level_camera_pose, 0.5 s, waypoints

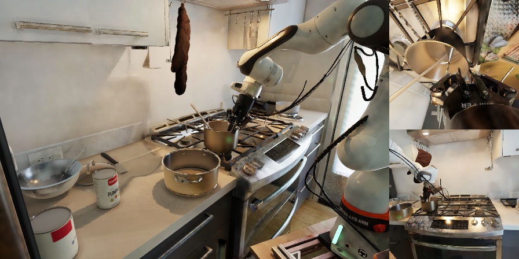R 170 331 960, -41 88 -25, 61 5 -79, 25. Camera 481, 0 33 95, 100 -1 0
R542583490459588475561505421025

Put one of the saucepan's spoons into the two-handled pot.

R544571492460588473560503420042
